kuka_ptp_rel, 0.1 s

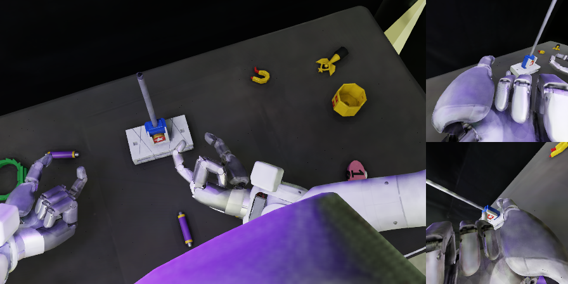R joints 53 -40 -8 95 125 28 -19, 461 -46 103, 100 -4 2, -3 -99 -15, 39, tips -32 -72 202, -27 -117 199, -14 -76 99, 6 -79 90, 22 -88 79. L joints 36 -62 36 93 61 -25 -31, 491 194 134, 78 -62 9, -37 -56 -74, 51, tips -50 67 198, -46 127 199, -18 73 100, 1 74 93, 22 80 85. Camera 187 29 789, 35 -14 -93, -37 -93 0

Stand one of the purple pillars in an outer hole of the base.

R: GRIP(41.2)
L: PTP_REL {A1 1.50, A2 0.83, A3 -0.96, A4 -1.75, A5 -3.90, A6 1.50, A7 -1.27}
L: GRIP(46.5)
